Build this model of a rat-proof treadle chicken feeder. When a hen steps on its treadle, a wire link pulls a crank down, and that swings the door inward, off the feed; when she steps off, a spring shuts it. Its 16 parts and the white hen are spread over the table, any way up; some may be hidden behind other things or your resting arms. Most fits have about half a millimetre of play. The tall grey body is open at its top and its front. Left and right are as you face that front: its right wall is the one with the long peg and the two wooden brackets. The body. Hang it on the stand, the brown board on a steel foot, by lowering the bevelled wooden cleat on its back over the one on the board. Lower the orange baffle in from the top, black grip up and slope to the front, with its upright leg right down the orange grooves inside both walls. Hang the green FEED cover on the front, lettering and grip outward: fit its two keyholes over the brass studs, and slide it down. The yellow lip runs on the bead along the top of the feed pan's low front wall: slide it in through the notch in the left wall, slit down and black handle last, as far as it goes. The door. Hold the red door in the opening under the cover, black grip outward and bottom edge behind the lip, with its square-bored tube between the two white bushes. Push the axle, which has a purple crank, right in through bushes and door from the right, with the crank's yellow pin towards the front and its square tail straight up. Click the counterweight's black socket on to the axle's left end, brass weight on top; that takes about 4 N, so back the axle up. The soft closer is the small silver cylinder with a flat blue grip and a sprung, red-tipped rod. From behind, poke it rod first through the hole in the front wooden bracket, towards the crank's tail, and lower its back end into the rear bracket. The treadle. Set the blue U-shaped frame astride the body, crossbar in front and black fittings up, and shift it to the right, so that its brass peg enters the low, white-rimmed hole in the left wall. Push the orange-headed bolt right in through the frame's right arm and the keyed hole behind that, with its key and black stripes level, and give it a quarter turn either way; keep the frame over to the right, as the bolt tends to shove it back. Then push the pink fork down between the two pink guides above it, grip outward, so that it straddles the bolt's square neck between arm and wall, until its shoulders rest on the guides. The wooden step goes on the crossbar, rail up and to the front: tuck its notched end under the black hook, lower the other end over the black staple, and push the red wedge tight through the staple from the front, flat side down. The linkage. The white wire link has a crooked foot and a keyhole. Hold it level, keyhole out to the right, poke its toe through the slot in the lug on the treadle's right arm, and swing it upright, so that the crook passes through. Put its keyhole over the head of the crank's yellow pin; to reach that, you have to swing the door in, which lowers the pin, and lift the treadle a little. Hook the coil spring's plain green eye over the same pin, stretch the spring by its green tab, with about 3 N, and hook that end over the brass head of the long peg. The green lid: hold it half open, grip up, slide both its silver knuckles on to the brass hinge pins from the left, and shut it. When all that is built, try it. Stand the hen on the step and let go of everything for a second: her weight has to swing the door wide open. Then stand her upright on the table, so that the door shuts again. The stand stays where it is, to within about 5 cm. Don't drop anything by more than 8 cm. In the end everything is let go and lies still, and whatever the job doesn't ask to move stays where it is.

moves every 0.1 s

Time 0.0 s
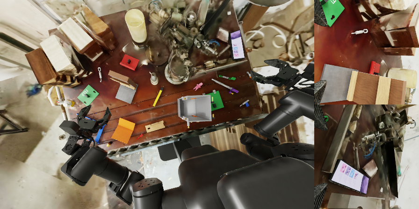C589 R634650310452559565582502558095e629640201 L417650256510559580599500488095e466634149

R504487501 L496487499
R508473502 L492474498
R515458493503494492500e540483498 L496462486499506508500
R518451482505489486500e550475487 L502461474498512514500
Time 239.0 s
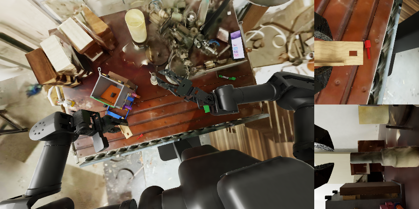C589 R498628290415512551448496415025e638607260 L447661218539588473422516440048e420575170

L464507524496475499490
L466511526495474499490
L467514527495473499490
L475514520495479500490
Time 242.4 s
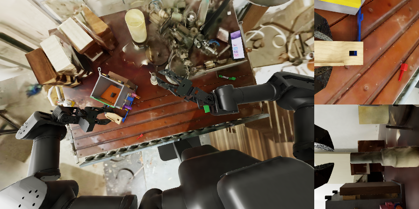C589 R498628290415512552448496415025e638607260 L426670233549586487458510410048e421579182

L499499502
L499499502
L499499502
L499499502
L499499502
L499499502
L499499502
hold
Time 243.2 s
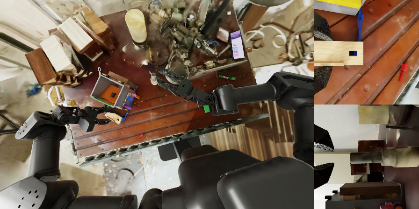C589 R498628290415512552448496415025e638607260 L426670233549586487458511410048e421579182

hold
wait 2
L499501501501500502490
L498502502503500505490
L499502502503500506490
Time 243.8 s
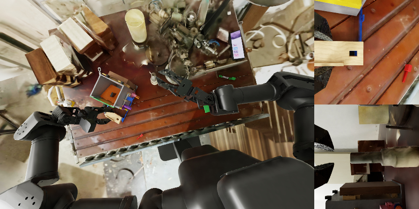C589 R498628290415512552448496415025e638607260 L425670234545589490457511410048e420578180

L500500500500500500490
L500500500500500500490
L499503498
L501501497
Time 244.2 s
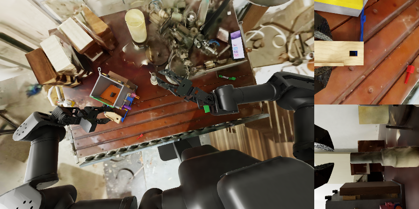C589 R498628290415512552448496415025e638607260 L425670235544589491458511410048e420578178

L501501498
L501501498
L501501498
L502501498
L502501498
L501500497500502502490
L501500495501502503490
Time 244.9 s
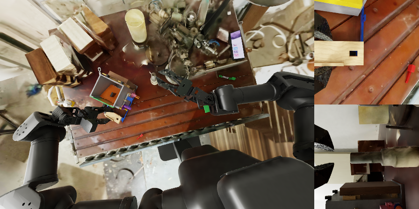C589 R498628290415512552448496415025e638607260 L425670235542590491457511410048e420577177

L501501497502501504490
L500502499502501506490
L500503499502501506490
L501503499503500506490
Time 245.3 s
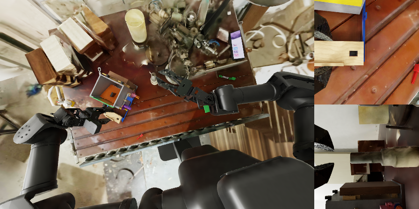C589 R498628290415512552448496415025e638607260 L424671235534594494456510411048e420576172

L501503498503500506490
L502502498503500505490
L502503498503500505490
L502503498503500506490
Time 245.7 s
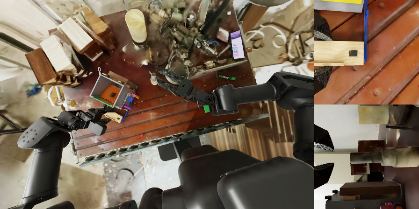C589 R498628290415512552448496415025e638607260 L424672235526596499456511411048e421574166

L502503498502500506490
L502503498502500506490
L502502498501501503490
L503501497
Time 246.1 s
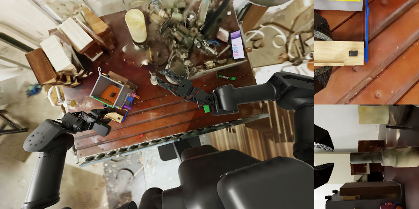C589 R498628290415512552448496415025e638607260 L424673235520598502456511411048e421574162

L502501497
L502501498
L502501498
L502501497
L502501497
L502501498
L501501498
L501501498
L502501498
L502501498
L502501498
L502501498
L502501498
L501501498
L501501498
L501501498
L501501498
L500501498
L501501498
L501501498
L500501498
L500501498
L501501498
L501501498500500500520
L501501498500500500520
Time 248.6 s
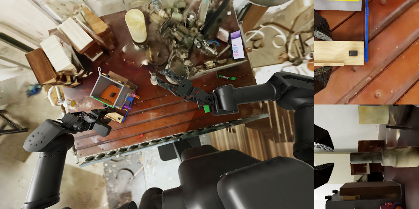C589 R498628290415512552448496415025e638607260 L425673235520598502455511411054e421574162

L500501498500500500518
L500501499500500500508
hold
hold
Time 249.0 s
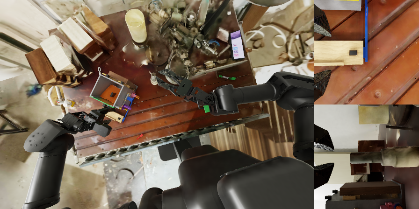C589 R498628290415512552448496415025e638607260 L425673235520598502455511411066e421574161

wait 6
L498492500
L496483500
L496471499500502500500
L497465496500505500500
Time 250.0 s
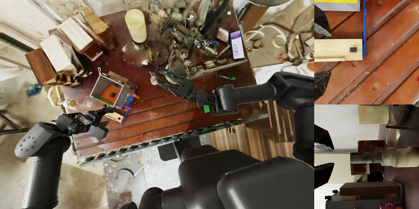C589 R498628290415512552448496415025e638607260 L424666232520598499453509412066e422573160

L510474488498515501500
L523485480496524501500
L535490481495528501500
L538489486495528501500
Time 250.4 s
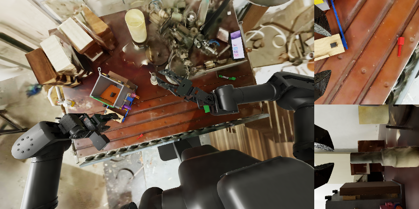C589 R498628290415512552448496415025e638607260 L434660225517598486427503432066e422573160

L543488491495529500500
L545487493494529500500
L546487494494529500500
L546486495495529500500
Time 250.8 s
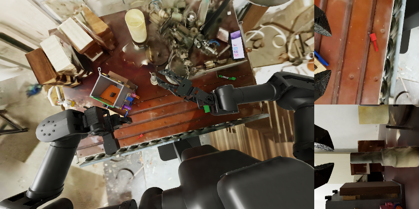C589 R498628290415512552448496415025e638607260 L452655221508596472406498467066e420574171

L544487493495529501500
L542487492495529501500
L538489490494528500500
L534491489494528500500e506505543
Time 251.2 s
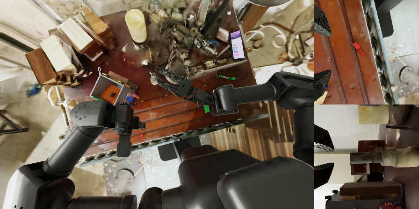C589 R498628290415512552448496415025e638607260 L468650217494593464400496507066e421575186

L528496487494528501500e509499544
L524499485494528501500
L515504485495528501500
L512509484495527501500
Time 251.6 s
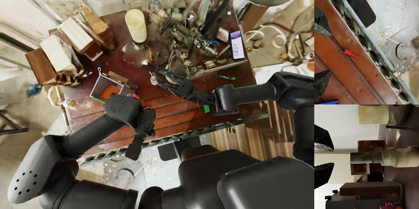C589 R498628290415512552448496415025e638607260 L477651211478590462411497545066e425576203

L506520484494527501500
L501528485494529501500
L498529487494523501500e520511532
L497526491495516501500e518508525
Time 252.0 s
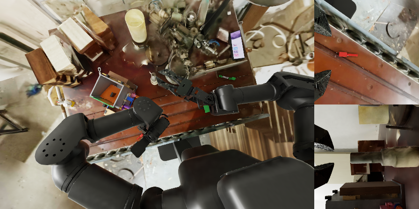C589 R498628290415512552448496415025e638607260 L478662206465587466432501573066e432580217

L496513497498508501500
L499504499
hold
hold
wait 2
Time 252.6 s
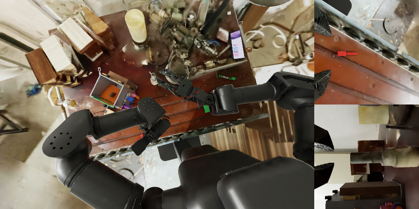C589 R498628290415512552448496415025e638607260 L477664205463586466435502576066e434581219

L496508497496500500472
L492517494493501500472
L490520492493501500478
L491519490494500500492e505503506
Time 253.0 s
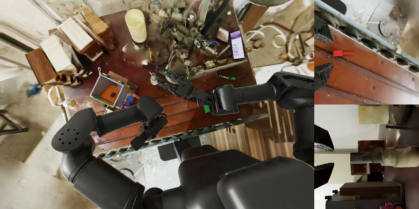C589 R498628290415512552448496415025e638607260 L474670203463584460436509576040e435584220

L493516491497500500500e504498506
L492511497
L495508497
L497506496
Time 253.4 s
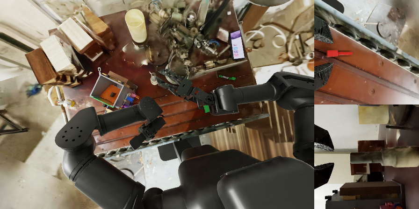C589 R498628290415512552448496415025e638607260 L472675201462583459437509577040e436585221

L499503498e502494504
Le502492506
L499499503
hold
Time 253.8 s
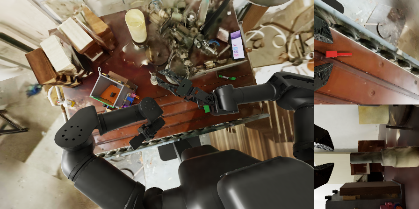C589 R498628290415512552448496415025e638607260 L472675200463583459436510577040e436584222

hold
hold
L500499500500500500461
L500499500500500500461
L500500500500500500471
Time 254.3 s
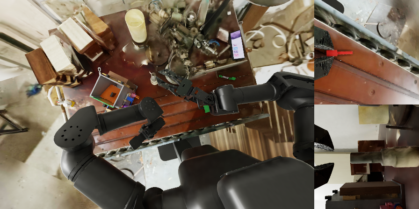C589 R498628290415512552448496415025e638607260 L472675200463583459437509577012e436583222

L500500500500500500490
L500500500500500500490
L500500499500500500490
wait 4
L499491500
L500482500
L506480492501490501490
